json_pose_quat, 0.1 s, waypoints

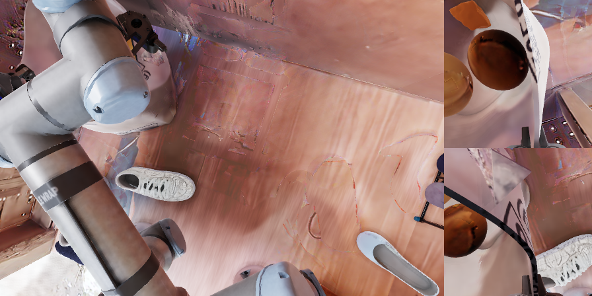R 482 256 325, -32 11 -94, -36 -93 1, 7. L 414 482 310, 4 9 -100, -94 35 0, 9. Camera 480 -43 899, -7 10 -99, 31 -94 -12
{"right": {"position": [0.482, 0.256, 0.325], "rotation": [0.026, -0.968, 0.180, 0.170], "gripper": 0.007}, "left": {"position": [0.414, 0.482, 0.310], "rotation": [0.042, -0.570, 0.820, 0.027], "gripper": 0.009}}

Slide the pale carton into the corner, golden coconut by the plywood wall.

{"right": {"rotation": [0.029, -0.968, 0.180, 0.171], "gripper": 0.047}, "left": {"rotation": [0.043, -0.566, 0.823, 0.029], "gripper": 0.048}}
